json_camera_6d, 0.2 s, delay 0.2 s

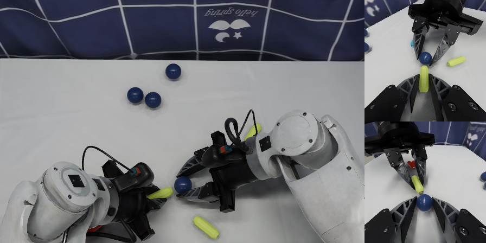R 6 119 840, -78 35 51, -8 -87 48, 35. L -47 139 822, 53 11 84, 50 76 -42, 18. Camera 815, 0 -48 -88
{"right": {"position": [0.006, 0.119, 0.840], "rotation": [-0.617, -0.332, -0.714, -0.083, -0.874, 0.478], "gripper": 0.035}, "left": {"position": [-0.047, 0.139, 0.822], "rotation": [0.683, -0.641, -0.350, 0.501, 0.759, -0.415], "gripper": 0.018}}

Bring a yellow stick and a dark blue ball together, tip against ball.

{"right": {"position": [0.007, 0.119, 0.840], "rotation": [-0.618, -0.332, -0.712, -0.082, -0.874, 0.479], "gripper": 0.021}, "left": {"position": [-0.040, 0.138, 0.825], "rotation": [0.682, -0.643, -0.349, 0.501, 0.758, -0.418], "gripper": 0.004}}
